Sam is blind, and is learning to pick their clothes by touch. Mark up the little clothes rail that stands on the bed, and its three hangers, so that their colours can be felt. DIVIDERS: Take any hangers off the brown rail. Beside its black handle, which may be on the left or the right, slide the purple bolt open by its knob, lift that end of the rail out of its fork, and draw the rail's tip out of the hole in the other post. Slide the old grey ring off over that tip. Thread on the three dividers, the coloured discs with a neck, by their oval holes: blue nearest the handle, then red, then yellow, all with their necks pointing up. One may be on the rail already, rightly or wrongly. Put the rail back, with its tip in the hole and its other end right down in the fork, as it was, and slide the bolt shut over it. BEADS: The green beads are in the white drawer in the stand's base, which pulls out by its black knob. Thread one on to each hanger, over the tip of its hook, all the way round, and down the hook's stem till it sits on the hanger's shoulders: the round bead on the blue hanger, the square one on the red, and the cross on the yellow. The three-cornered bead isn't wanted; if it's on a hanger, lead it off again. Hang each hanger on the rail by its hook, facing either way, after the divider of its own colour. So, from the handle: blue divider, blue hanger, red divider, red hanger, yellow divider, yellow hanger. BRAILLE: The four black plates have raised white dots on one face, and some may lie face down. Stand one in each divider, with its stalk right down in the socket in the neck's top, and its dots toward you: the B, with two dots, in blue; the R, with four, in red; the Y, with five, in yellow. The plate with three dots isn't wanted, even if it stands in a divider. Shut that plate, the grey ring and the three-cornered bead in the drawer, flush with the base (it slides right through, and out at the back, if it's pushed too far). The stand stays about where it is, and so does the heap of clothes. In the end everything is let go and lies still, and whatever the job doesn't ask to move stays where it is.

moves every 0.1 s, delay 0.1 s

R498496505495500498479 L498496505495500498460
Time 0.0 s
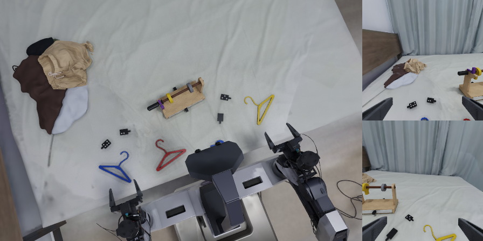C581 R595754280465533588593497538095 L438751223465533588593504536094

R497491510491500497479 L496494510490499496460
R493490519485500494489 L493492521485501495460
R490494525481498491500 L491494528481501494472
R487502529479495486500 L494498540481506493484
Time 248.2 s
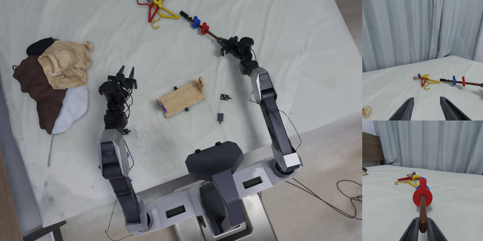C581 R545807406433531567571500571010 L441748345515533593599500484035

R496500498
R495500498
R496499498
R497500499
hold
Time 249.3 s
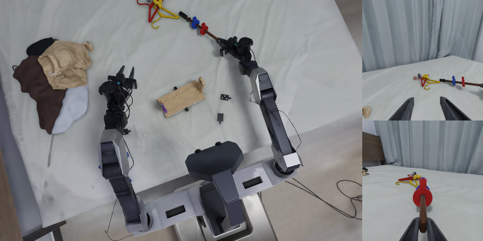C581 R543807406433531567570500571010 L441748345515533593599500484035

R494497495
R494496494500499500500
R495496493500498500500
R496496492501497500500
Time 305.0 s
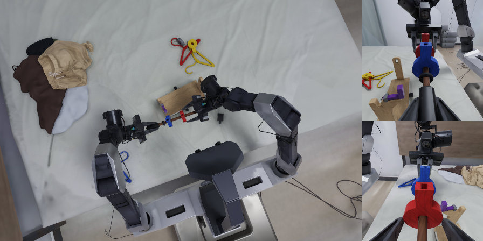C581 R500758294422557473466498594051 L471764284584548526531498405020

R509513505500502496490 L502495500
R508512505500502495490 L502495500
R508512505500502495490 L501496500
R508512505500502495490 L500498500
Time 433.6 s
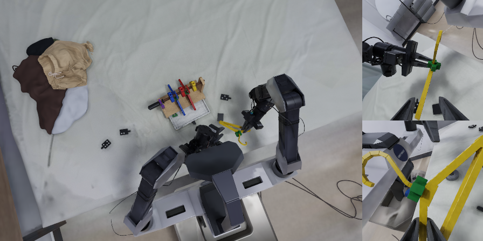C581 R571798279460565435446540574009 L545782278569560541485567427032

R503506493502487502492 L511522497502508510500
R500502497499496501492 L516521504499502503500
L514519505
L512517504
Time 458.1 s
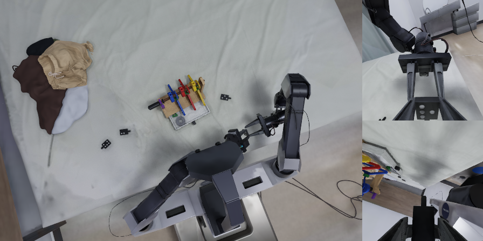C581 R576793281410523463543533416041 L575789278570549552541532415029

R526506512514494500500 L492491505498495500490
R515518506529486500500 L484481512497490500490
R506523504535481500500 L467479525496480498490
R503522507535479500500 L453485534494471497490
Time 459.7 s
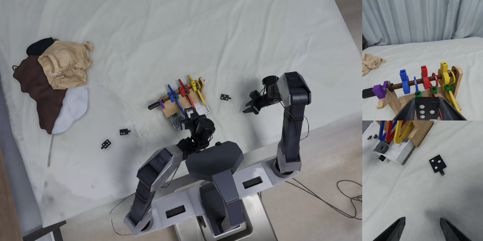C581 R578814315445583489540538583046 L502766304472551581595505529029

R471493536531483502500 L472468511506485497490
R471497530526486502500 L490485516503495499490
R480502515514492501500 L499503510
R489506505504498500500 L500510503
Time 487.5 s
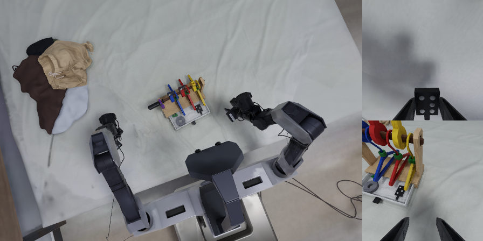C581 R553786310464584540574500567036 L406812265462590480575517436029

R501497500 L561458517524495514490
L564463521527496512490
L564466526530496508490
L565470528531498505490
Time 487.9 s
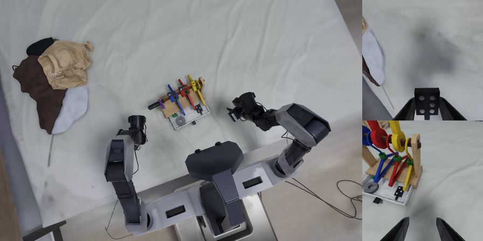C581 R554785310463584541574500567036 L428798271444583504575552459029

L564472529531498501490
L564474529531498498490
L564473528530499495490
L564474526529499493490
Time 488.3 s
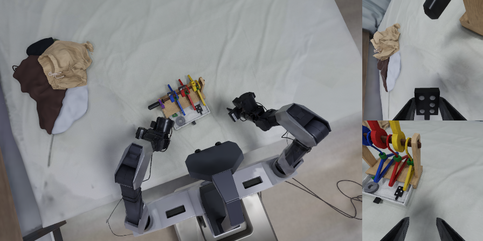C581 R554785310463584541574500567036 L451787282441573535575565491029

L565474524529499490490
L565475522528499489490
L564474521527498487490
L564473520526498485490
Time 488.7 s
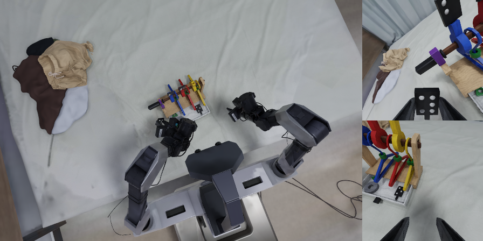C581 R554785310463584541574500567036 L475777292448560560583552521029

L562471521526498484490
L561470523526498483490
L551469531526497483490
L541468537526496484490
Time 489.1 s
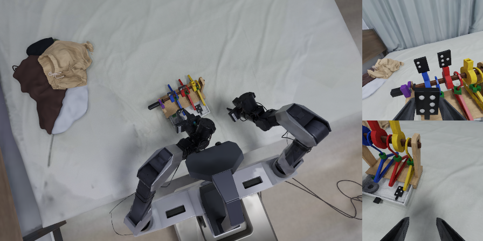C581 R554785310463584541574500567036 L498765303457545578590519539029

L523480532517496490490
L509495525507498496490
L502504514
L499507506
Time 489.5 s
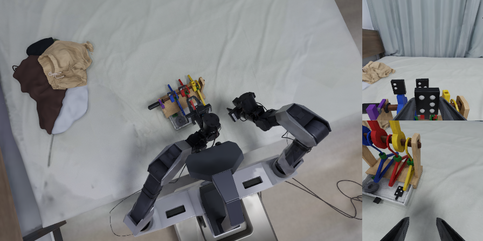C581 R554785310463584541574500567036 L506758314458533584590500544029

L500504501
hold
L499497500
L499497500
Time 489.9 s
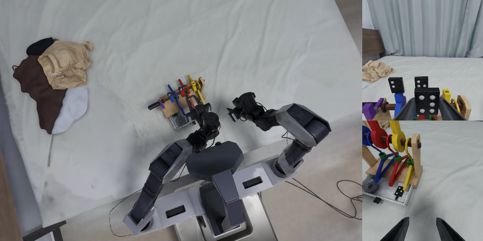C581 R554785310463584541574500567036 L506760315458533584589500545029

L500496500
L499496501
L499497500
hold
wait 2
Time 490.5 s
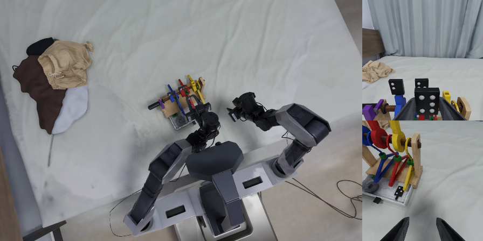C581 R554785310463584541574500567036 L506759315458533585589499545029

hold
L502500508
L504499515499500500490
L505500524499499499490
L506502529
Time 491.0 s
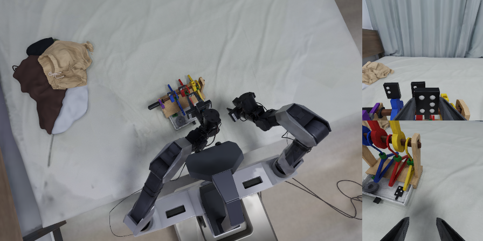C581 R554785310463584541574500567036 L507758318458534584590500544029

L507504531498499499490
L507506531
L506506525
L504509519
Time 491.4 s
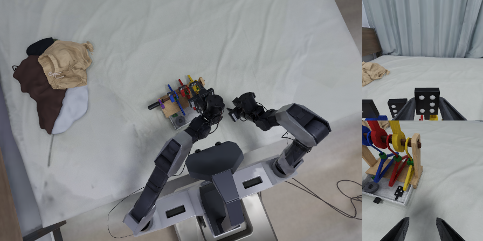C581 R554785310463584541574500567036 L510757330458536584589499545029

L503513510
L502514504
L501510501
L501505500
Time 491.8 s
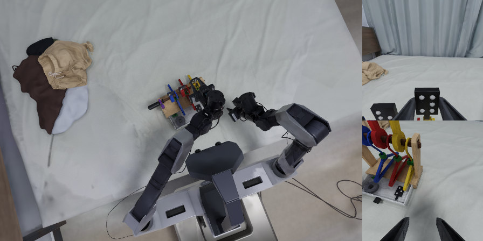C581 R554785310463584541574500567036 L511760334458536583589500545029

hold
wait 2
L500504500499499500490
L500506500
L500509500
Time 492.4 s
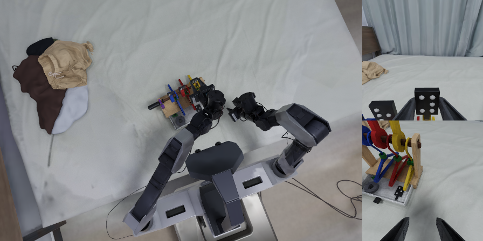C581 R554785310463584541574500567036 L511761334458536583589500545029

L500511500
L500510500
L500510500
L500511500
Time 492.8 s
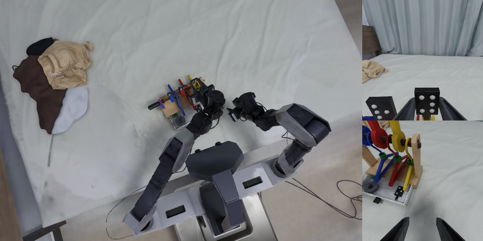C581 R554785310463584541574500567036 L511763334457536583589500546029

L500511500
L500511499
L500510499
L500506500
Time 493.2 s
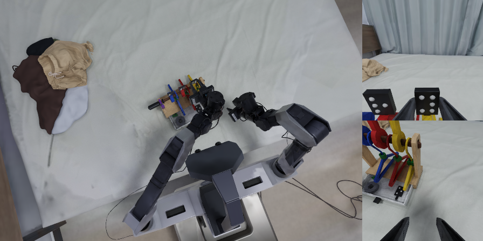C581 R554785310463584541574500567036 L511766334457536583589499546029

L500506500
L500506500
L500506500
L500506499
L500506499
L500505499
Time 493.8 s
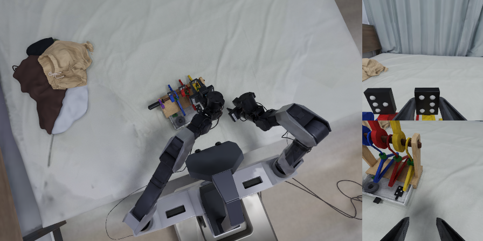C581 R554785310463584541574500567036 L511766335457536583589499546029

L500500500500500500490
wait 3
R507495496500498500500 L500500500500500500514
R515490492500496501500 L500500500500500500514
R523483486501495501500 L504496493500500500511
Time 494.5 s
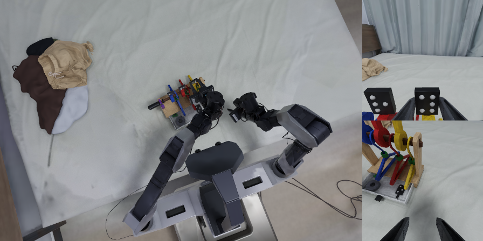C581 R556784309462584539572501569036 L511767335457536583589499546035

R528479482502495501500 L508488486
R524481483502496502500 L515482477501501497490
R520484486503497502500 L523478470500503495490
R511491493 L525500466494506492494
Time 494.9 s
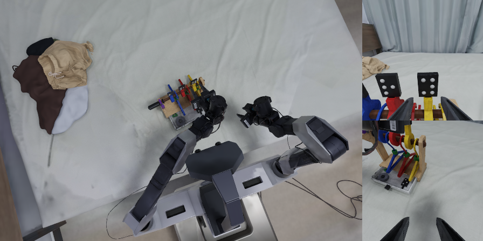C581 R565778302458583536566501575036 L514768328458539582589501545035

R504496499 L525524466488509489500
L517539464484508490500
L509543463483505491500
L503541461482501492500
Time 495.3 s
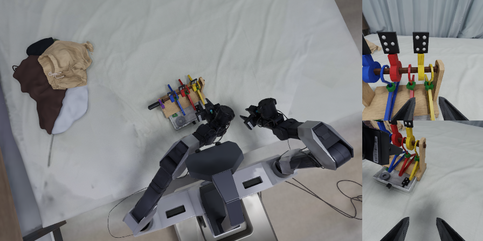C581 R567777300457582537566500575036 L522781314472559576593495537031

L499540459482499493500
L494539458482497494500
L489539457481495495500
L488532468485495497500
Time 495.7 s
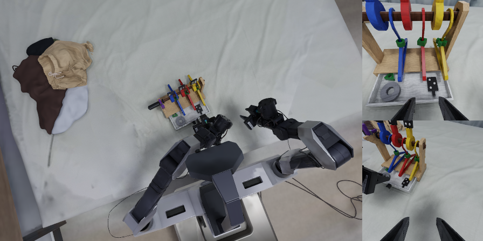C581 R567776300457582538566500575036 L520800296478580556591496542031

L488527479490496499500
L493514492496497499500
L498502499
L502495503
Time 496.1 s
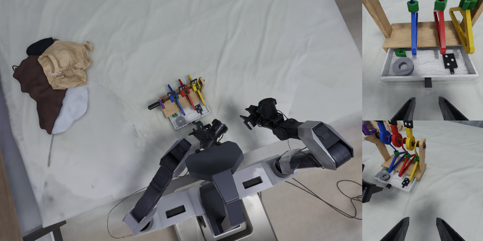C581 R567776300457582538566500575036 L516810288476587543589501546031

L503494504
L502494503
L502495503
L502495503
L502496503
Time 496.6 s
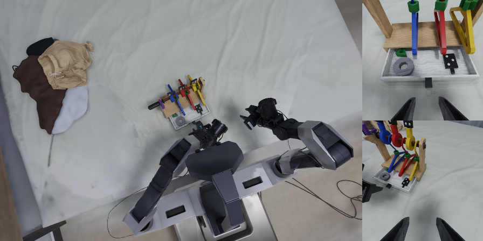C581 R567777300457582538566500575036 L516810288476587543589501546031

L501498501
hold
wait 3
L500504504
L500508508
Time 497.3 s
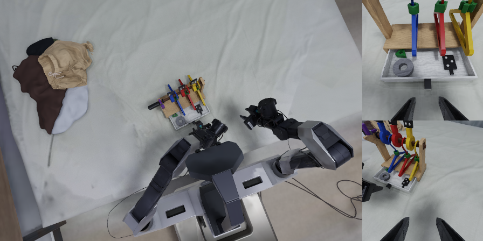C581 R567777301457582538566500575036 L516809288477587544589500546031

L498515511
L495522511
L493524510
L493525510
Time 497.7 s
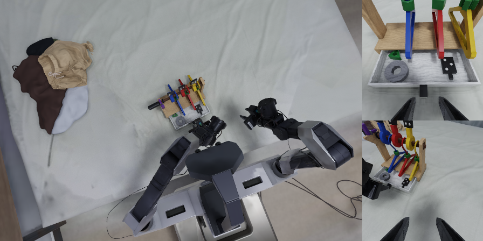C581 R567777301457582538566500575036 L516814293477587545589499546031

L494521508
L494518506
L497511503500500500475
L498506501500500500475
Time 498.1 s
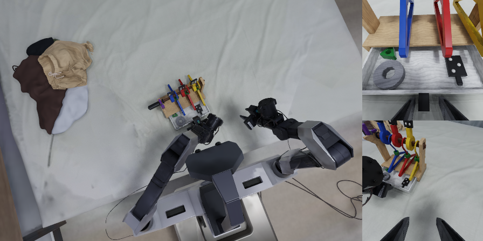C581 R567777301457582538566500575036 L514820296477587545589500546025

L500503499500500500488
L501502499500500500494
L501502500500500500494
L501502500500501500493
L497502505
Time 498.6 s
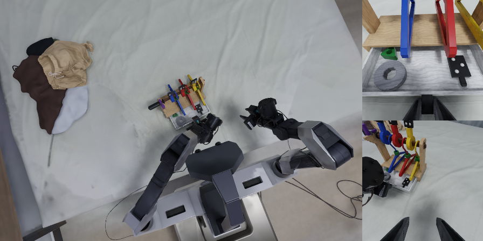C581 R567777301457582538566500575036 L514821296477586545588500547014

L494502511
L490502519
L487502524
L486502526
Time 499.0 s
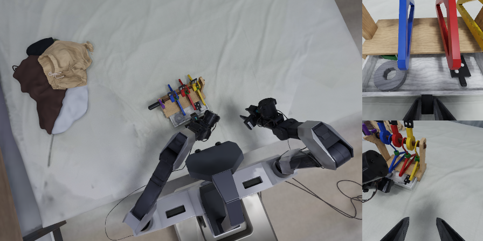C581 R567777301457582538566500575036 L511821301477586545589500546014

L486503525
L488503521
L489503518
L493503512
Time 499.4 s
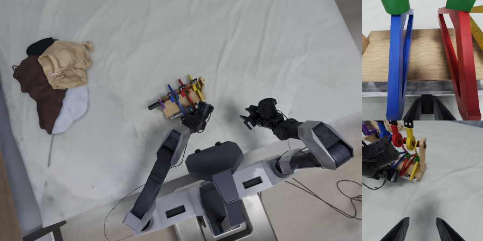C581 R567777301457582538566500575036 L506821311477586545589500546014

L496503507
L498503502
L500503500
L501502499
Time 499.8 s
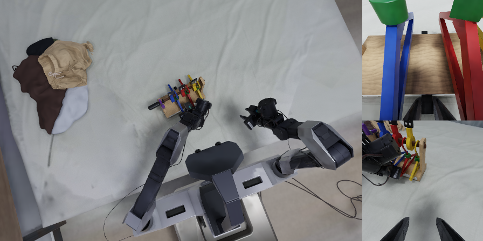C581 R567777301457582538566500575036 L504821314476586545588500547014

L501502499
L501503499
L501502499
L501502499
L501502498
L501502499
L501502499
L500502499499500500514
L500502499499500500508
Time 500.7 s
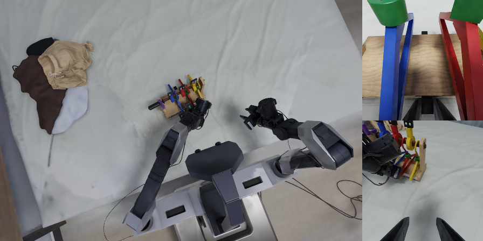C581 R567777301457582538566500575036 L504821314477586545589499547015

L499501499
L498496501
L498495502
L499495502
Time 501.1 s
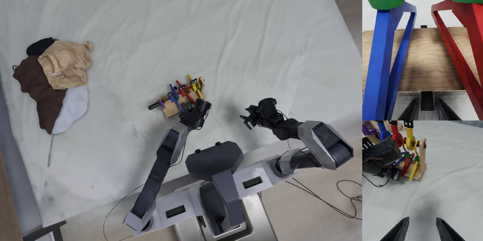C581 R567777301457582538566500575036 L504823313477587544589500546021

L499496501
L502491496
L505483491
L511486477501502499500
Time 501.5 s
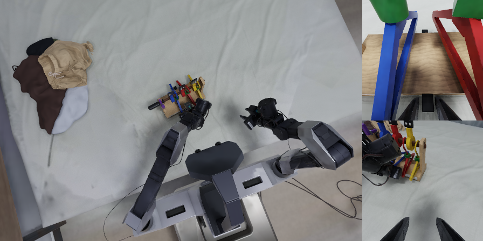C581 R567777301457582538566500575036 L504820313477587544588500547021

L516492466502503499500
L510498461503506499500
L504501462503508499500
L495496463504509499500
